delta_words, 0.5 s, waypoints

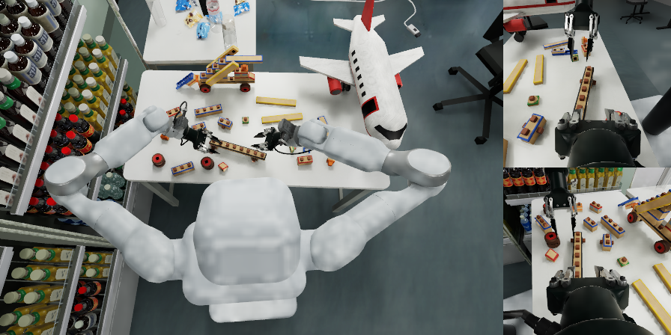R 2 1091 483, -67 71 21, 30 0 95, 41. L -147 1128 470, 70 70 -11, -16 0 -99, 47. Camera 1216, -1 95 32, 100 1 0

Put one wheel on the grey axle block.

R right 0 close 1 L right 53 down 4 away 15 cw 6 close 1
